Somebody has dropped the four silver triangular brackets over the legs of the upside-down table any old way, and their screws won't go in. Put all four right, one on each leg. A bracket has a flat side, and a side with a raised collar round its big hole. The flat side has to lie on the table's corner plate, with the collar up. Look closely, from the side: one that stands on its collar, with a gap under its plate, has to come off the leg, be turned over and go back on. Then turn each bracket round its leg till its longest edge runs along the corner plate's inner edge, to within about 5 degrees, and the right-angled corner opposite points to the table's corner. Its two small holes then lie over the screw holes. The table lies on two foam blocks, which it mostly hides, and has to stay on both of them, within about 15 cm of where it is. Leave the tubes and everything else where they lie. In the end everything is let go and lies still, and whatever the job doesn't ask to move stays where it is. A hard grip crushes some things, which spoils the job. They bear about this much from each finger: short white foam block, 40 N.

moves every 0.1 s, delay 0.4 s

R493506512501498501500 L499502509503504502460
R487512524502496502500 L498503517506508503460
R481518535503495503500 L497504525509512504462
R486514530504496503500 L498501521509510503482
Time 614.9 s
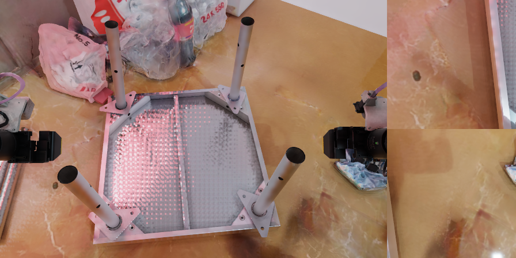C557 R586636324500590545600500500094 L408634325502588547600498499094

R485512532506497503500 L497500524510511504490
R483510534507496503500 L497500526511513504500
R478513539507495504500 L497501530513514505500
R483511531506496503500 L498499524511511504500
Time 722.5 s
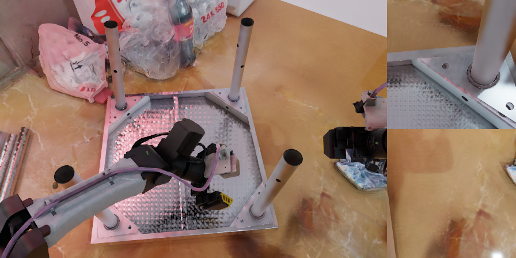C557 R586636324500590544600500500094 L523661315581558494495497400093

hold
hold
hold
hold
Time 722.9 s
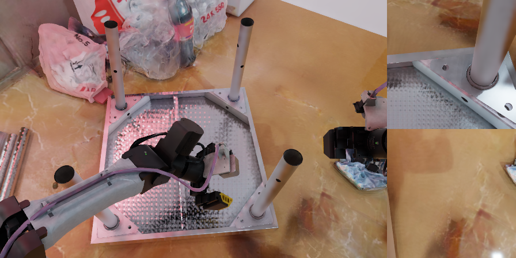C557 R586636324500590544600500500094 L523660315582558494495497400093

hold
hold
hold
hold
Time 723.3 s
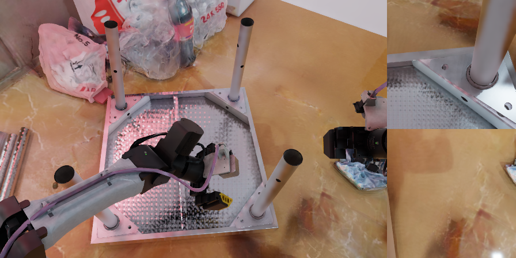C557 R586636324500590544600500500094 L523660315582558494495497400093

hold
hold
hold
hold
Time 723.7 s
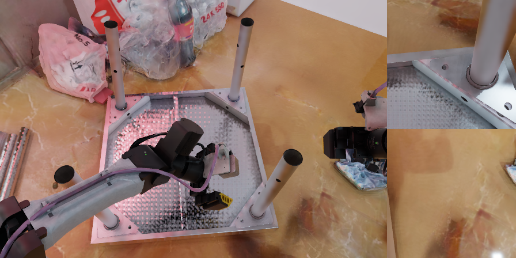C557 R586636324500590544600500500094 L523660315582558494495497400093

done
